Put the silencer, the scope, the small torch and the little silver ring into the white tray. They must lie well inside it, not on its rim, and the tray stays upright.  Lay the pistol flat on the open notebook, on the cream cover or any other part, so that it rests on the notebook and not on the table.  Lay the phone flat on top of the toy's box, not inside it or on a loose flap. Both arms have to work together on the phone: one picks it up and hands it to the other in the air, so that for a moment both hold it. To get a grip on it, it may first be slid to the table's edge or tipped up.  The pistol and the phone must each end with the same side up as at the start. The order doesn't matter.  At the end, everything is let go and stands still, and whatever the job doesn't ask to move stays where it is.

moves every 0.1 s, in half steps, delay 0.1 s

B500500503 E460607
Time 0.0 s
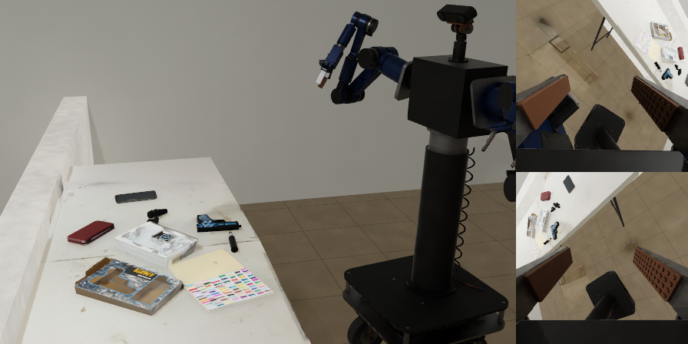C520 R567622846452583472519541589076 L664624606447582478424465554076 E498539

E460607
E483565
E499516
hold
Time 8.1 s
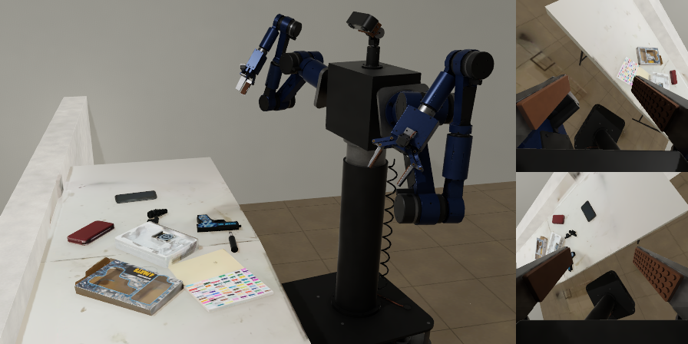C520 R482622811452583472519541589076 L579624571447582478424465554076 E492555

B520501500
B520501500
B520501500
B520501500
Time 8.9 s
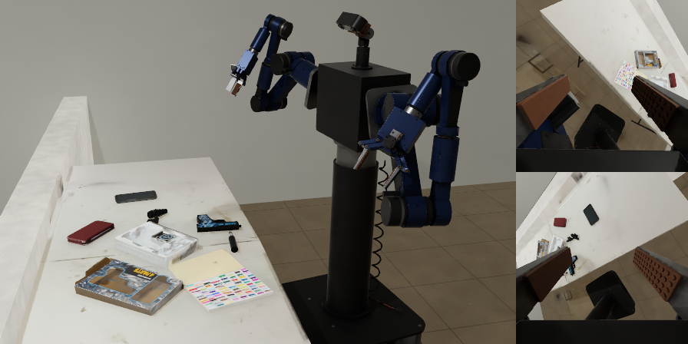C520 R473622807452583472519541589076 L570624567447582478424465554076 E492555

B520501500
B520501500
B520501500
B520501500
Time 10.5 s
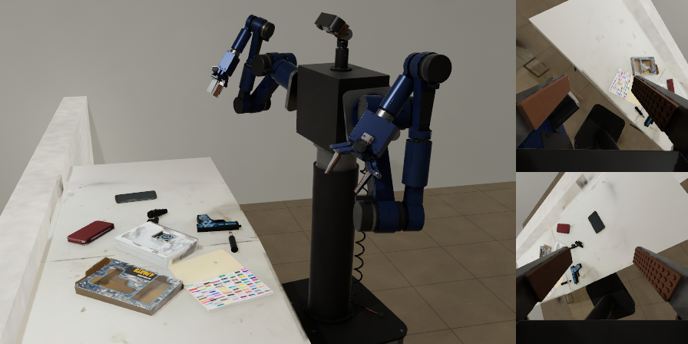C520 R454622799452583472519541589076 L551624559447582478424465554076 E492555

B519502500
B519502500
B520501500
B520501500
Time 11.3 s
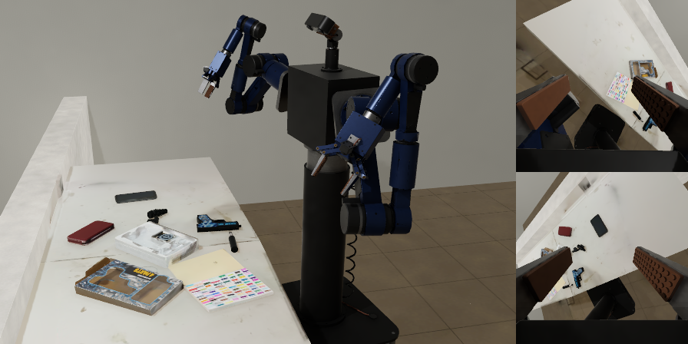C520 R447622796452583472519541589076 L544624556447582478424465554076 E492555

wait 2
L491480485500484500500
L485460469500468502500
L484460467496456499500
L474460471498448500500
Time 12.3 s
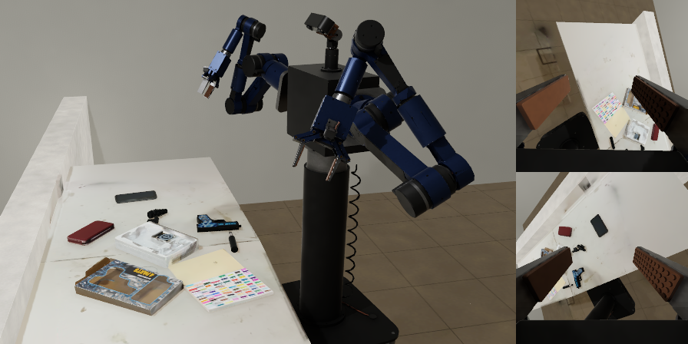C520 R446622796452583472519541589076 L531617553464583458407463506076 E492555

L446568561513482489500
L446578569513486491500
L446580573513486491500
L446580573513486489500
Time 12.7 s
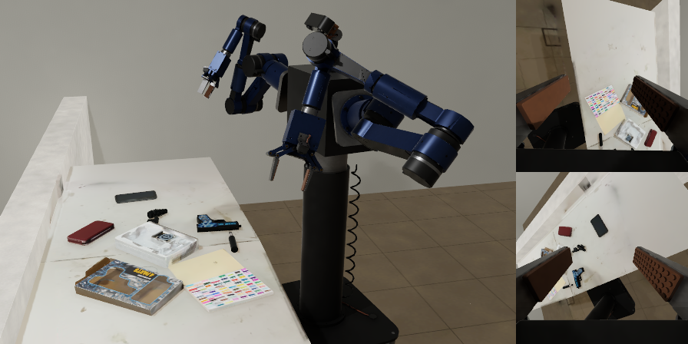C520 R446622796452583472519541589076 L518632567473589464406467489076 E492555

L446582573513486489500
L446582573515486491500
L446580575515486491500
L446580573515486491500
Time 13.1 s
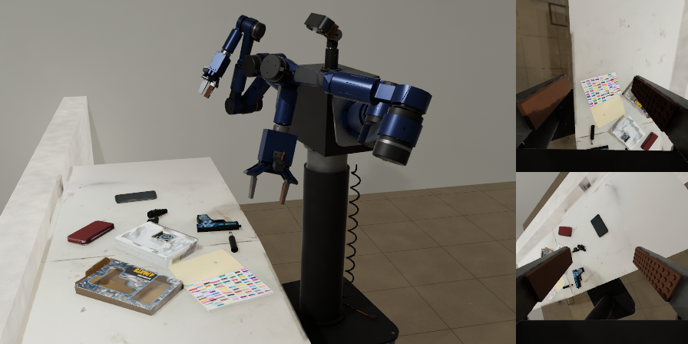C520 R446622795452583472519541589076 L506648582482594472407474474076 E492555

L446582575514486493500
L446580575512486493500
L446580575515486491500
L445580577515486491500
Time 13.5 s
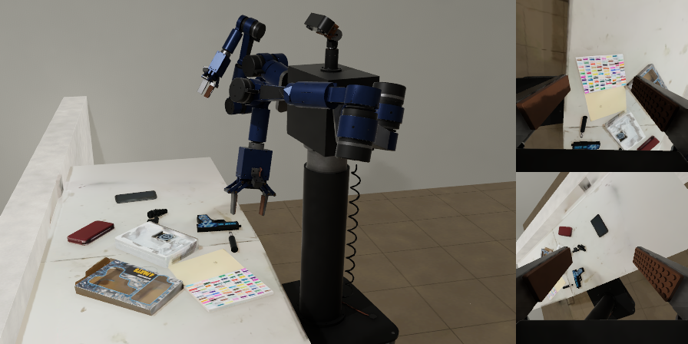C520 R446622795452583472519541589076 L494665598489597480410482461076 E492555

L446580575514484493500
L445580577514484493500
L446580575514486493500
L446578575514486493500
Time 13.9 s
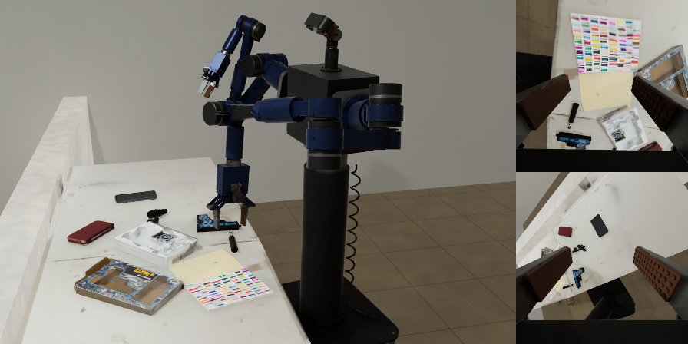C520 R446622795452583472519541589076 L481681614495599490414490449076 E492555

L452572568514486493500
L455568565512486493500
L470548546507490496500
L482530529505494497500
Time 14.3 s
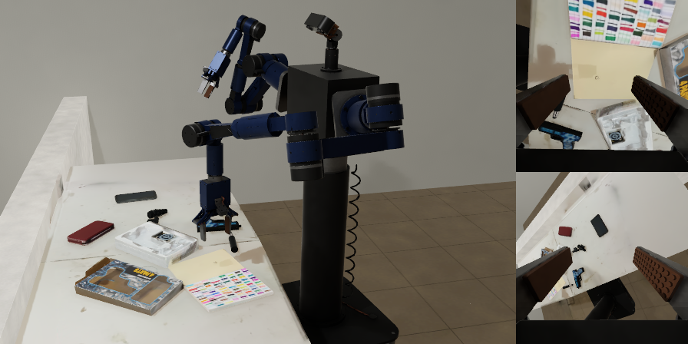C520 R446622796452583472519541589076 L472695627500600498419499441076 E492555

L493512513
L499504504
hold
hold
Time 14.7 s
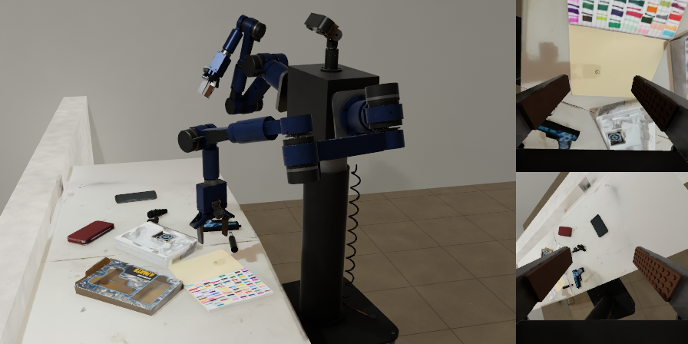C520 R447622796452583472519541589076 L470696628500600499420500440076 E492555

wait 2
L500522506500500500471
L503544513500500500471
L505564514500502500464
L505576512500502500483
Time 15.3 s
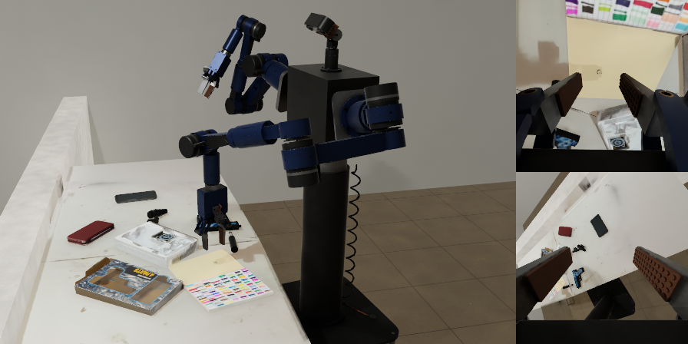C520 R447622796452583472519541589076 L471704630500600499420499440039 E492555

L504558507500500500494
L503536503
L502522500
L502518499
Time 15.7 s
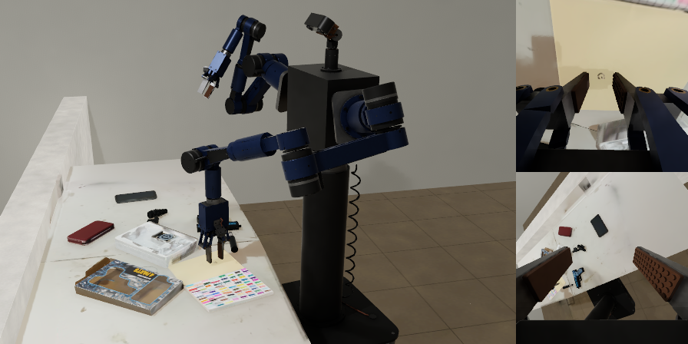C520 R447622796452583472519541589076 L471714631500600499420499441032 E492555

L500510500500500500485
L500502500500500500485
L500500500500500500489
hold
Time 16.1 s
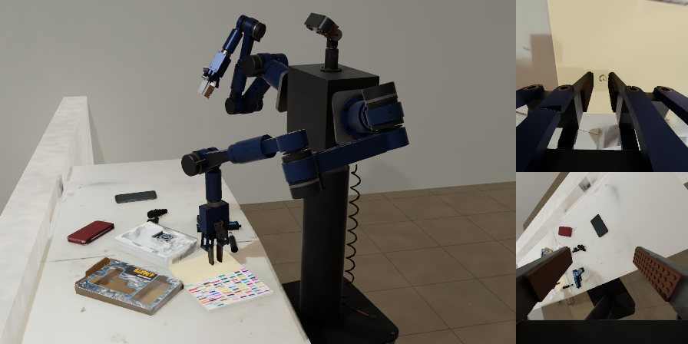C520 R446622796452583472519541589076 L471715631500600500420500440020 E492555

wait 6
L500500498500500500489
L500502498500500500489
L500500498500500500491
L499498498
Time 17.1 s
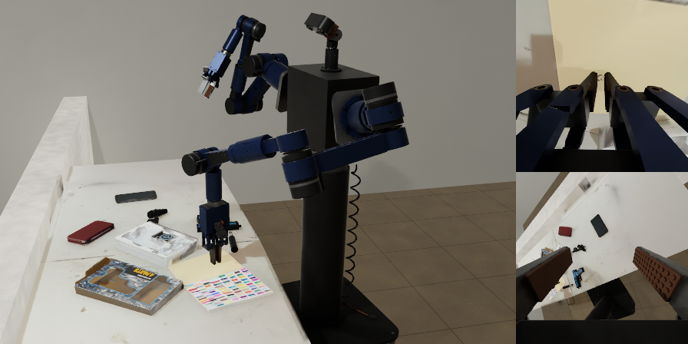C520 R446622796452583472519541589076 L471714631500600500419500441010 E492555

L500496500
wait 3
L498460500501502502500
L496422499500506506500
L442434518500514515500
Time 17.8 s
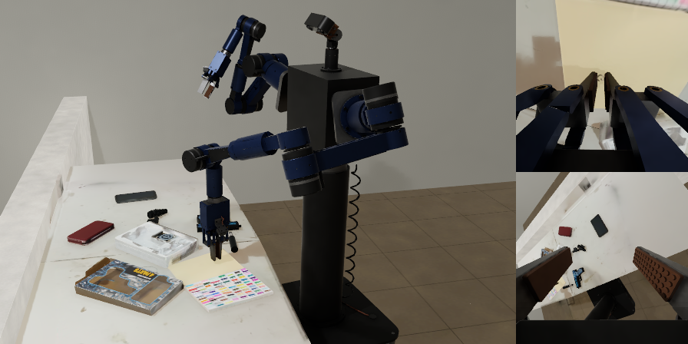C520 R446622796452583472519541589076 L471707631498600500418498442010 E492555

L393462541501520521500
L378478552503520521500
L375484553503520521500
L375488553503518521500
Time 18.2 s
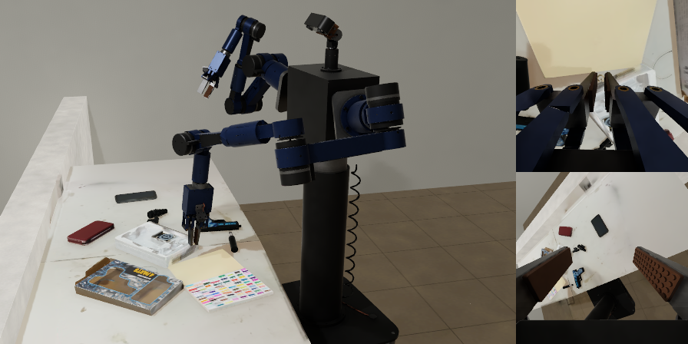C520 R446622795452583472519541589076 L447701639483598503412486455010 E492555

L375490555501520519500
L400514545501520519500
L427538537503518519500
L467546516501510511500
